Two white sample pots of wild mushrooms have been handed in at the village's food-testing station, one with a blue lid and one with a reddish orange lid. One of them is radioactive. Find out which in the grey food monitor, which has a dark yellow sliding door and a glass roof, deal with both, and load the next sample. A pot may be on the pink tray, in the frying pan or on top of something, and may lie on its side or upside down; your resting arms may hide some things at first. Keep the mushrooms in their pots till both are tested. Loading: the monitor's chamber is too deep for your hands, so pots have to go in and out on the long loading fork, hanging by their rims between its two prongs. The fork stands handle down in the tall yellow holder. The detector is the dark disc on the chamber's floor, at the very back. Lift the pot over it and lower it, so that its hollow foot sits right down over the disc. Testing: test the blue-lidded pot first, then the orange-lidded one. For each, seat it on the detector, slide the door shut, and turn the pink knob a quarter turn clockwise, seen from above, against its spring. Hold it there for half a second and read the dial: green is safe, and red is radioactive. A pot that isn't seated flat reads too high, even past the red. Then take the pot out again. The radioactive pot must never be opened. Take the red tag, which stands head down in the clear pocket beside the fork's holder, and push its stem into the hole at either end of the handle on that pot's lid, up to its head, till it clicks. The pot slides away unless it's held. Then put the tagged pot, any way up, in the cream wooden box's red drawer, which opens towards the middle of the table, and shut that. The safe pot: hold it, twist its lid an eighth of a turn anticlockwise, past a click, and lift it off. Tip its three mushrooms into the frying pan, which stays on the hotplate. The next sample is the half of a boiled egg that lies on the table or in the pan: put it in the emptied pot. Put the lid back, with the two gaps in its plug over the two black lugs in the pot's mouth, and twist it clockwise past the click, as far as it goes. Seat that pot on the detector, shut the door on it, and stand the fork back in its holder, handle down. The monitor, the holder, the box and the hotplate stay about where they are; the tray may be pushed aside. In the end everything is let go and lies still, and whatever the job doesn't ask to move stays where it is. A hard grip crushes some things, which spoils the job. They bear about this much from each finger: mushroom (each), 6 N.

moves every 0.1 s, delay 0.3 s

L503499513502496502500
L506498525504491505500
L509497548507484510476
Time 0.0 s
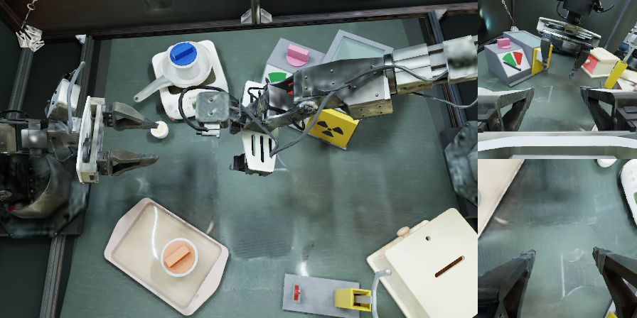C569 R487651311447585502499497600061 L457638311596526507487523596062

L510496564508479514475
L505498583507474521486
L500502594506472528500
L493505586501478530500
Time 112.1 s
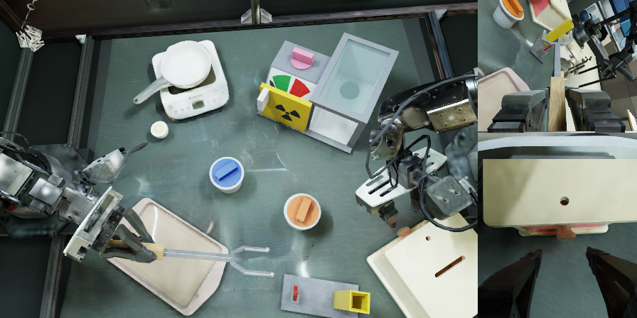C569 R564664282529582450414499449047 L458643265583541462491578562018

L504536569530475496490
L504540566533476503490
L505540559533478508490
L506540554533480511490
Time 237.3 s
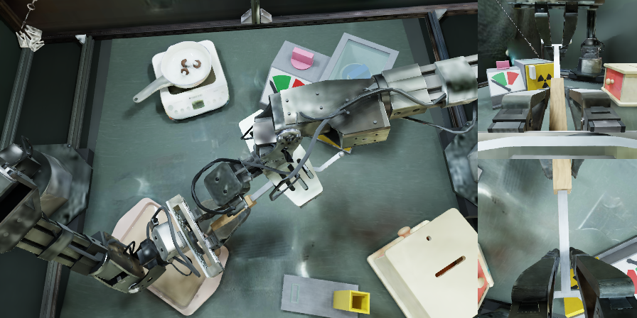C569 R509646296499600501447498585010 L493655288586491551449500586018

L500499500500500499522
L500500500500500500516
hold
hold
hold
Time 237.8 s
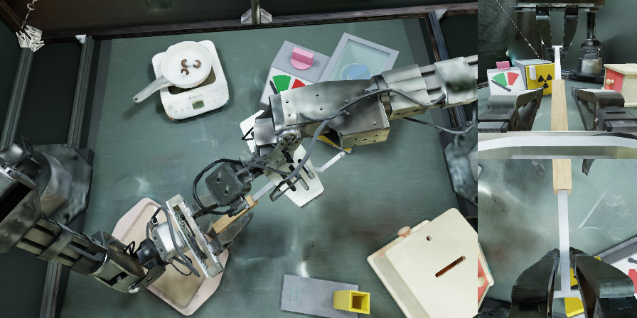C569 R510646296500600501447499585010 L493654288585491551449500586038

R499498500
hold
hold
R499498500
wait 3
L492501495
L484502490
R500496499 L472503483
R501493499499500502491 L463504479
R502482497497504504491 L472503486
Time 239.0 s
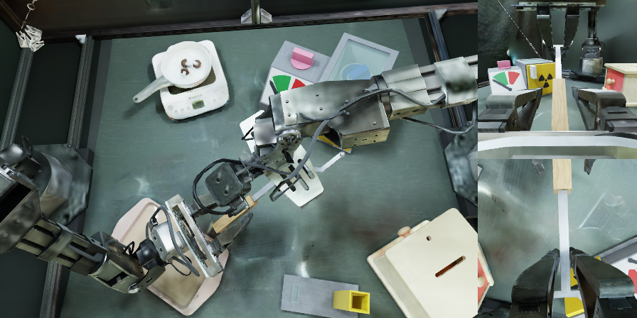C569 R510646296499600501447498585010 L492655287585491552448500585039

R503471494496507507491 L484501494
R505463493494510509491 L494500502
R506461492493511510491 L497500503
R507462492492511509491 L498500502
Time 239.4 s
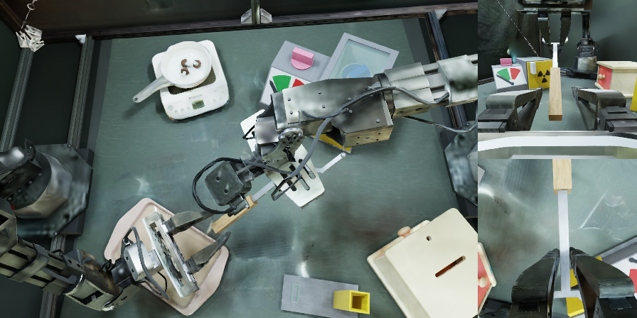C569 R510645295499600500448499585010 L483656280586491550450500586039

R508463491492512509491 L498500502
R508464491491513508491 L498500502
R509465491489514508491
R509467489488515506491
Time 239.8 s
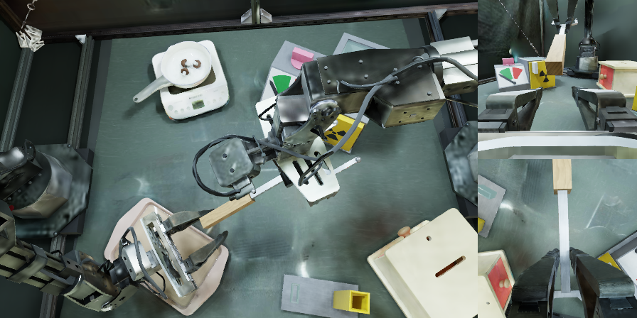C569 R511632291487599493460501592010 L482656280586491551449500586039

R509467488487516506491
R510469487486516505491
R511471486485517504491
R511474486484517502491
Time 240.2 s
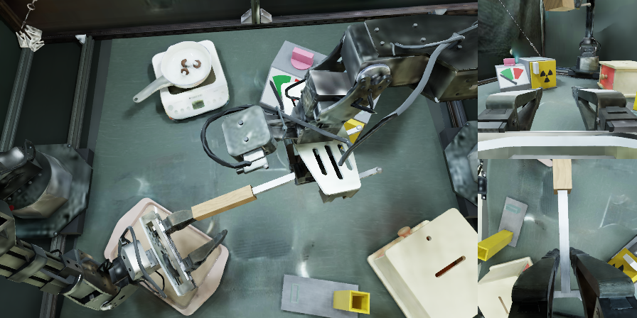C569 R513621288478596485474509596010 L482656281585491551449500586039

R510476486483517500491
R509478486483516499491
R509481486483516498491
R509483486483516497491
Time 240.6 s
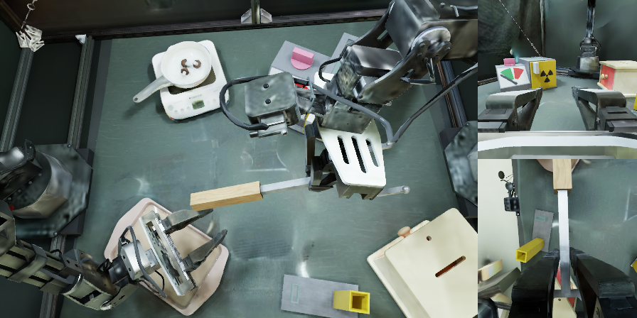C569 R516611282470592474494526596010 L482656281585491551449500586039

R510483485482516496491
R510484485482515495491
R509485485482514494491
R509486485482514493491
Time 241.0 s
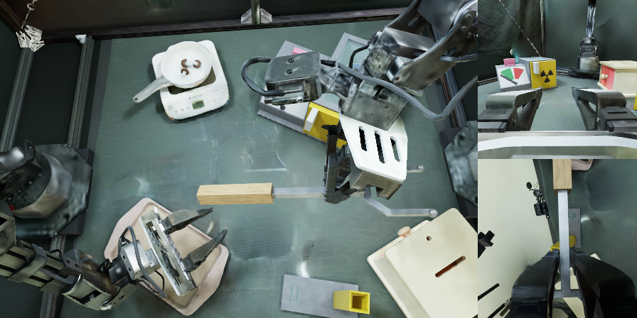C569 R520603276466586462515545588010 L482656281585491551449500586039

R509486485482514492491
R509486485483513492491
R509487485483513491491
R509488484483512490491
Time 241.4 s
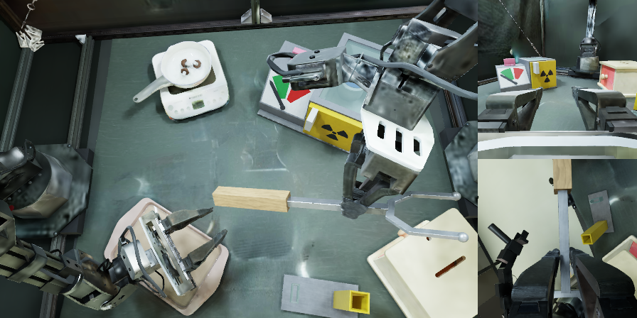C569 R523597270465580451535560572010 L482656281585491551449500586039

R508489484482511489491
R508490483482510488491
R507491483482510488491
R508493483483510487491
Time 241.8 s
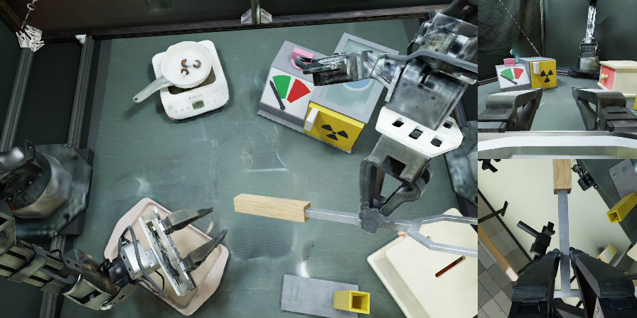C569 R527592265464573441553567551010 L482656281585491551449500586039

R508496482484509485491
R507499482484508484491
R507502482485507483491
R506506484486507482491
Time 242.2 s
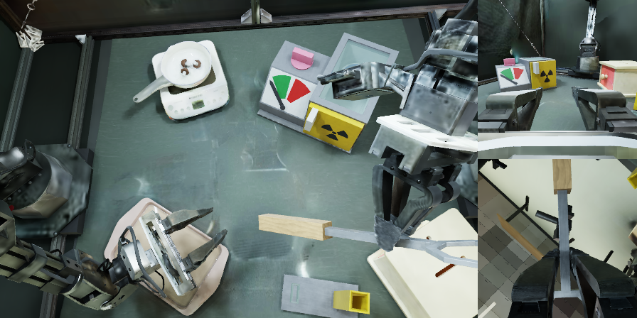C569 R529588260466565432570566528010 L482656281585491551449500586039

R507509484486506481491
R507513485487506481491
R507515485488506480491
R506518486489506479491
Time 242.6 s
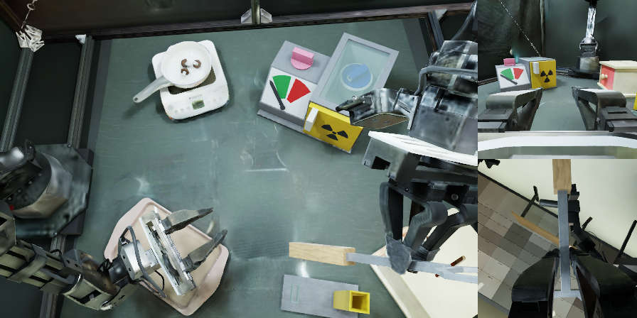C569 R532587254471559424585553509010 L482656281585491551449500586039

R506521486490505479491
R506525487491505478491
R505529487491505477491
R503533490494503482491
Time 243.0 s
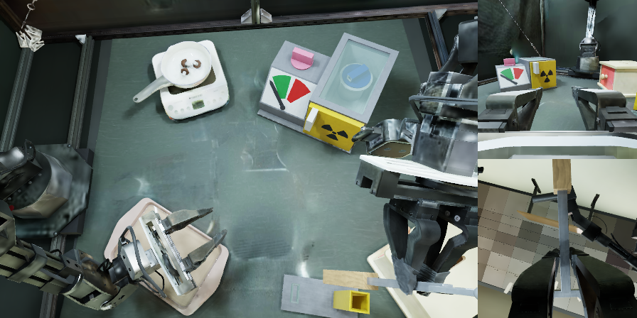C569 R535591249479554418596529494010 L482656281585491551449500586039

R502536493496502487491
R500530495497501493491
R499524497498500496491
R499516498
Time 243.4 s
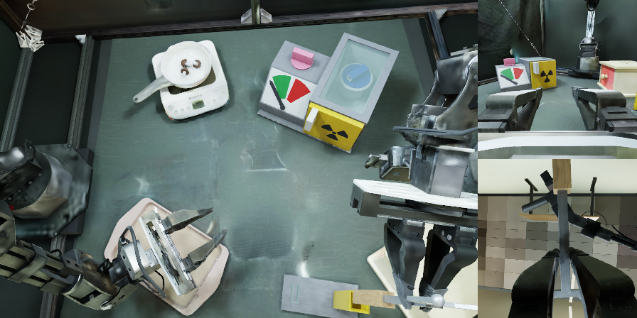C569 R537598246485551415599509488010 L482656281585491551449500586039

R499512498
R499508498
R499507498
R499507498
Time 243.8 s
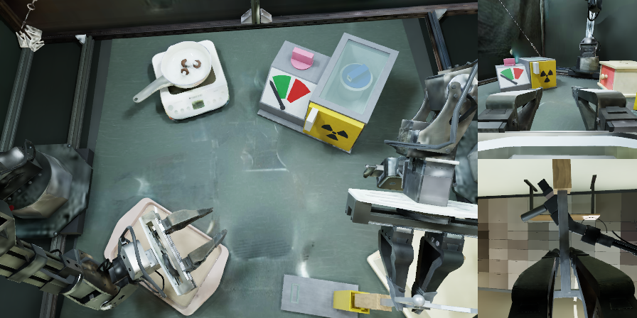C569 R537604245486550415599505486010 L482656281585491551449500586039

R499507498
R500506499
R500503499
hold
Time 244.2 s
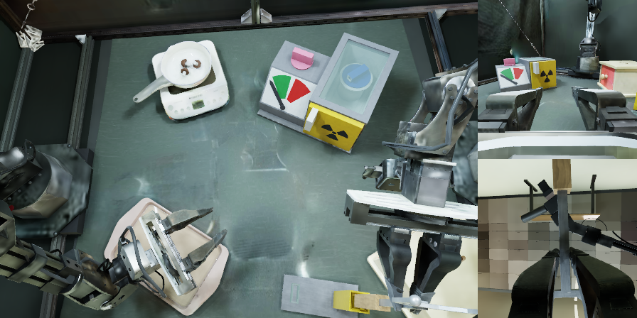C569 R537605245486550415599504486010 L482656281585491551449500586039

hold
hold
hold
R499502500
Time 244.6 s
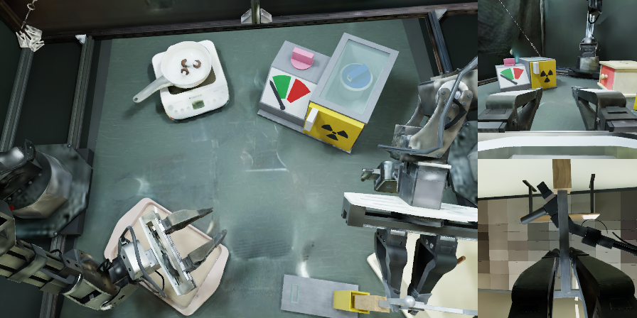C569 R537606245487550414599502486010 L482656281585491551449500586039

R499503501
R498506501501500499491
R497507500501500498491
R497506500
R498506500501500498491
R497506501
R498505500501500498491
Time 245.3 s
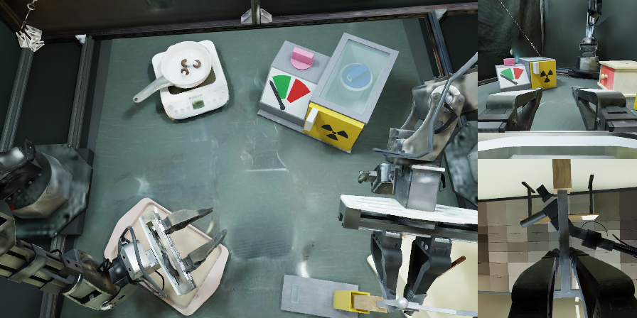C569 R536608245488550414599501487010 L482656281585491551449500586039

R498507500
R497506500500501498491
R498505499
R499503500
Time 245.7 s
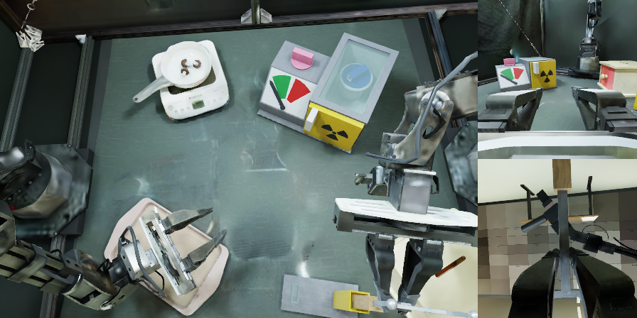C569 R536611245489551415599499487010 L482656281585491551449500586039

hold
hold
hold
hold
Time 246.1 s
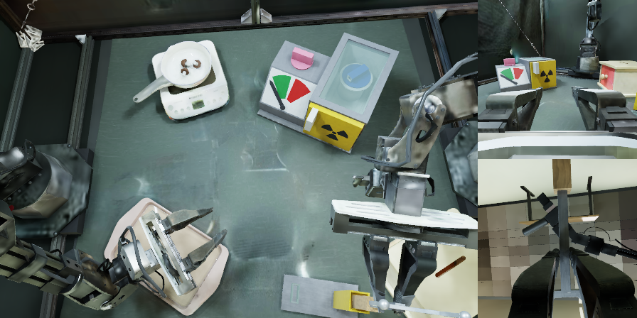C569 R535612245490551415599497486010 L482656281585491551449500586039

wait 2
R500506501
R501512501500500499491
R502519501
R502525502499500501491
R501529502
R500532501
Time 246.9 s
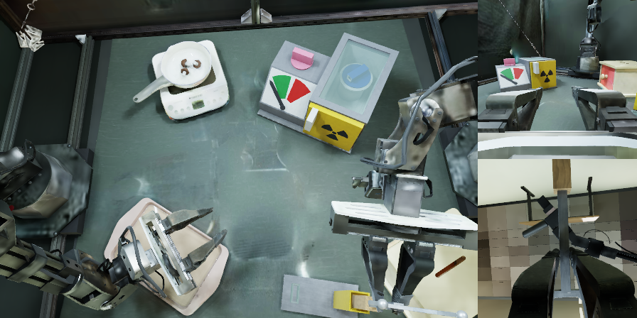C569 R535615245490551415599497486010 L482656281585491551449499586039

R500534501
R500534500
R500533501
R500532501
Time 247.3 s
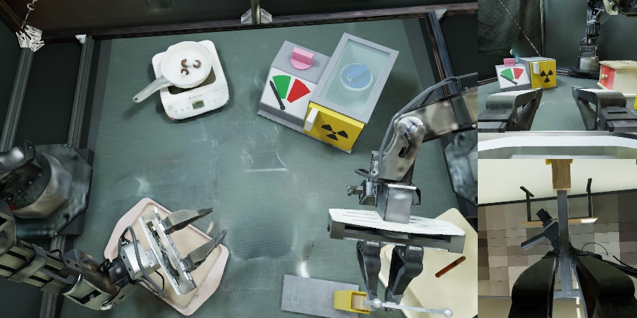C569 R536625245489551414599499487010 L482656281585491551449499586039

R500527501
R500524501
R499516500
R498509500500500501491
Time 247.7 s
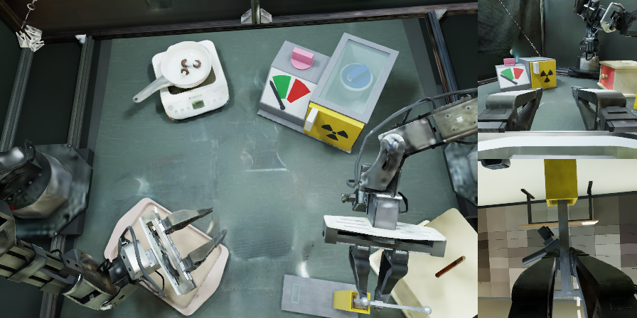C569 R536637245489551415599499487010 L482656281585491551449499586039

R498503500
hold
hold
hold
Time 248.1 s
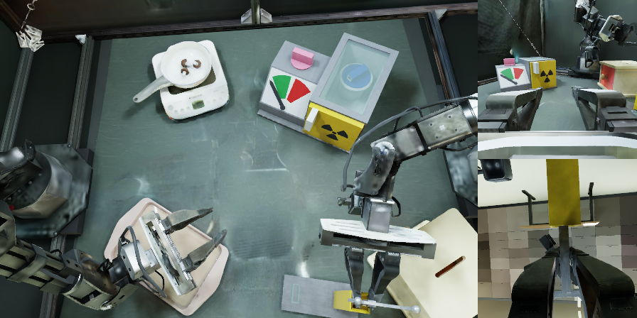C569 R536642245489551415599499486010 L482656281585491551449499586039

R500501501500500500522
R501500500500500500522
R501501501500500500517
hold
hold
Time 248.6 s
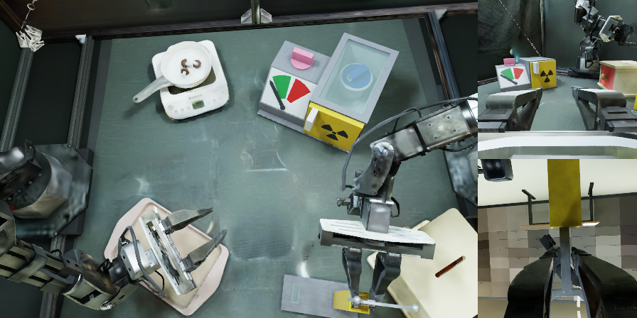C569 R536642245488551414599500486021 L482656281585491551449499586039

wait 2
R501497500
R501494500500500501500
R501490505
R500486512499500502500
R502479527
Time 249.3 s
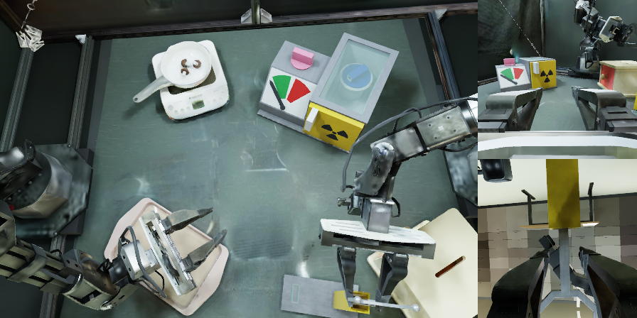C569 R536642245489551415599500487031 L482656281585491551449499586039

R504474540
R505479539501501500500
R505486531501501499500
R504492515
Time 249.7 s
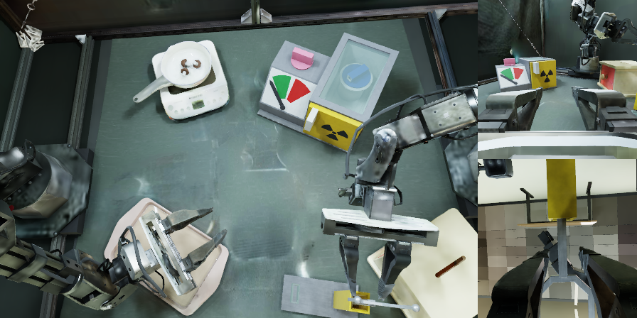C569 R537638250489550414599501488031 L482656281585491551449499586039

R502494506
R500495502
R499495501
R498496501
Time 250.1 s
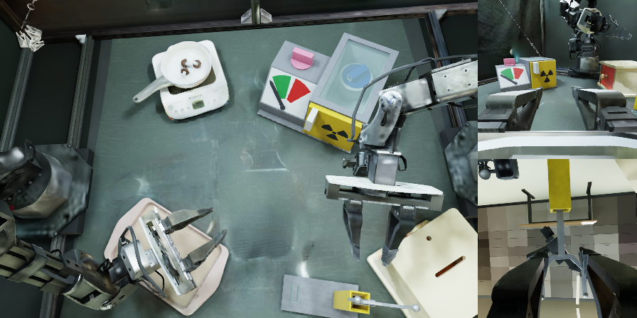C569 R538635260489550414599499487031 L482656281585491551449499586039

R498496501
R499497501
R499497501
R499498501
R499498500
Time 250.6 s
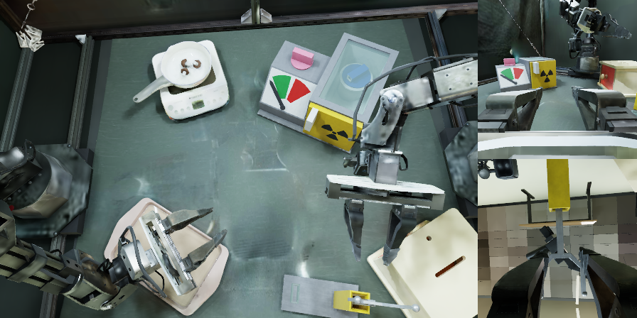C569 R538634260489551414599499487031 L482656281585491551449499586039

hold
R498499500
hold
hold
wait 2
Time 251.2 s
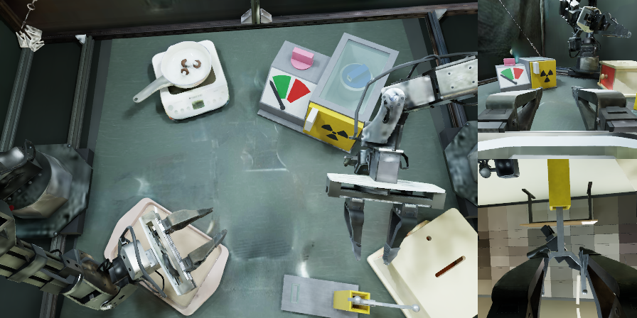C569 R538634260489550414599500487031 L482656281585491551449499586039

hold
hold
hold
hold
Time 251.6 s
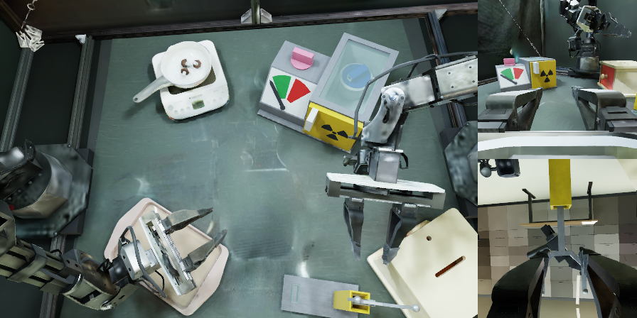C569 R538634260488550414599500487031 L482656281585491551449499586039

hold
hold
hold
hold
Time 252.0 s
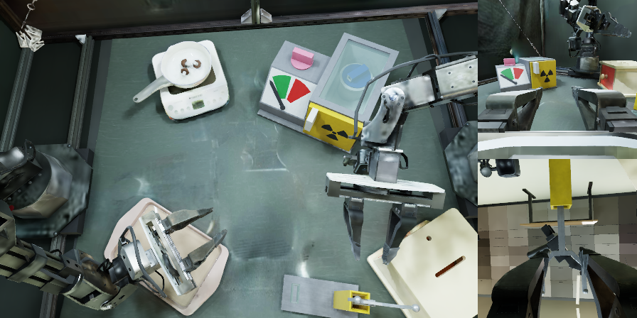C569 R538634260488550414599500487031 L482656281585491551449499586039

hold
hold
hold
hold
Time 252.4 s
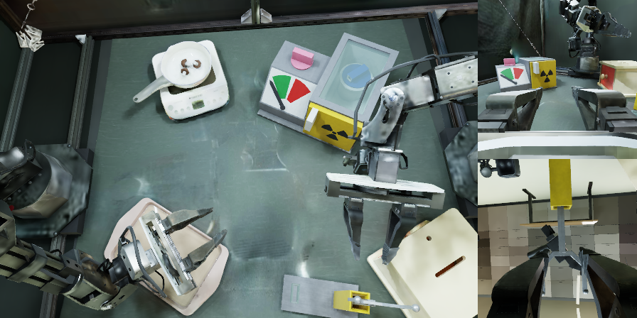C569 R538634260488550414599500486031 L482656281585491551449499586039

done
